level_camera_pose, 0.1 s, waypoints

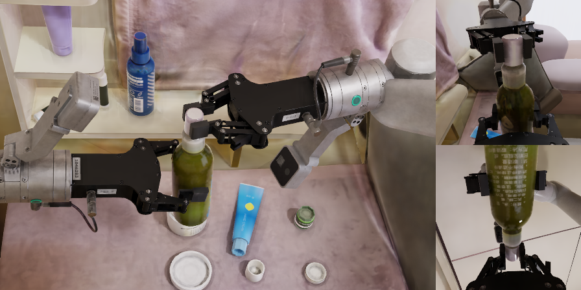R 24 466 408, -94 -2 -35, 35 -1 -94, 18. L 18 561 405, 97 14 17, 18 0 -98, 47. Camera 809, 7 78 63, 100 -9 0
R506617352406498465535499406018 L505640351597514517518500402047

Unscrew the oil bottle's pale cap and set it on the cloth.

R506615352406498465535500406000 L504640352597514518518499402002
